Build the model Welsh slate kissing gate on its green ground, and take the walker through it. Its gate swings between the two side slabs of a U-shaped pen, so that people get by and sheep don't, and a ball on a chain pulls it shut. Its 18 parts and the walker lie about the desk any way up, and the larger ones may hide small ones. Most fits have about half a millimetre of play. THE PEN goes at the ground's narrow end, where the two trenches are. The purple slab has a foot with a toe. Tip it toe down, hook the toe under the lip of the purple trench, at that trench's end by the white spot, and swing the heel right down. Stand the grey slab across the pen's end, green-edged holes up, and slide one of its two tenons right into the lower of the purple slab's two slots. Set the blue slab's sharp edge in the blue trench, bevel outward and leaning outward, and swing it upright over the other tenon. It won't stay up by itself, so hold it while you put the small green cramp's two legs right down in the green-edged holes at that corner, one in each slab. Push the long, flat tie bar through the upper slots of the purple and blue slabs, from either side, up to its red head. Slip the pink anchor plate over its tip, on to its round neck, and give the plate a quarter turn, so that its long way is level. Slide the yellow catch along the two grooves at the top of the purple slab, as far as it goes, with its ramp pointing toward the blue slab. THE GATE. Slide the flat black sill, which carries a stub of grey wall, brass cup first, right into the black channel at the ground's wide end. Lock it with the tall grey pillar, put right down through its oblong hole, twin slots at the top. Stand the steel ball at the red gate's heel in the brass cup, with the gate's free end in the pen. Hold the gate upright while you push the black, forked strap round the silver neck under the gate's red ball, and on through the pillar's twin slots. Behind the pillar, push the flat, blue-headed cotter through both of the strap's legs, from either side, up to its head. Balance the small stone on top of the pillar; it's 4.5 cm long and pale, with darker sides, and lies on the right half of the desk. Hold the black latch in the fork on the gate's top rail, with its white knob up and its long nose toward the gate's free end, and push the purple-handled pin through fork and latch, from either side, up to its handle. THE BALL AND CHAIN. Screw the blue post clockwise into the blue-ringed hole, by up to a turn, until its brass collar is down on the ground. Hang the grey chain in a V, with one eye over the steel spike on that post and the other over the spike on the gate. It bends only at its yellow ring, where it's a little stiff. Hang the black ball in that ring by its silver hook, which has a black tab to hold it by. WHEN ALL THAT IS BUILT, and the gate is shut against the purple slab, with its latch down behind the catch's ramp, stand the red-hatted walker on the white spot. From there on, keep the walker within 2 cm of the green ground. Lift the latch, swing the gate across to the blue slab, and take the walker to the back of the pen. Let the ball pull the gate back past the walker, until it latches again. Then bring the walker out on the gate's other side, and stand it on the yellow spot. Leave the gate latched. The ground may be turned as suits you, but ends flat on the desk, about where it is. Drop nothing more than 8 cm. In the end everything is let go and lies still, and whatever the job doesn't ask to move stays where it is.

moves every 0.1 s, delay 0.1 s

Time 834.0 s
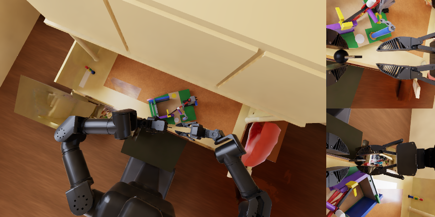C583 R521738248421560513518502598023e593680160 L506748251559580491485500401027e393697242

R493505500
R494505500
R496503499
R497503499
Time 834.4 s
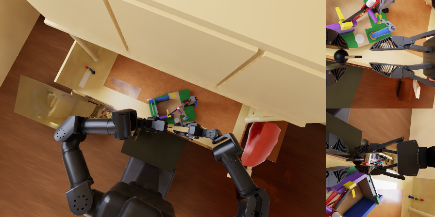C583 R518740249421560513518502598023e592681162 L506748251559580491485500401027e393697242

R496503500
R495503500
R496503500
R496503500
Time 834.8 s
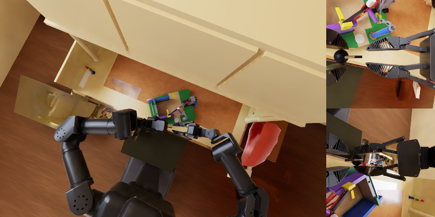C583 R517741249421560513518502598023e592681162 L506748251559580491485500401027e393697242

R496503499
R497502499
R497502499
R497502499
